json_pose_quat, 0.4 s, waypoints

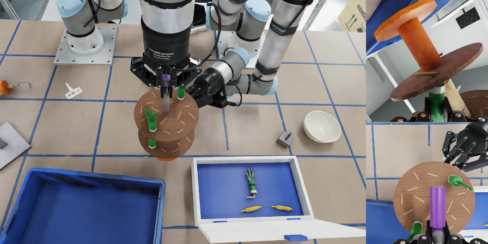R 569 6 408, 0 0 -100, 0 100 0, 15. L 505 37 235, 72 -69 1, 59 62 52, 18. Camera 878 10 813, -50 6 -86, 2 100 6
{"right": {"position": [0.569, 0.006, 0.408], "rotation": [0.002, 0.000, 1.000, -0.001], "gripper": 0.015}, "left": {"position": [0.505, 0.037, 0.235], "rotation": [0.707, 0.428, 0.558, -0.078], "gripper": 0.018}}

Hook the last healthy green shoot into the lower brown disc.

{"right": {"gripper": 0.000}, "left": {"position": [0.510, 0.043, 0.237], "rotation": [0.691, 0.364, 0.605, -0.154], "gripper": 0.000}}
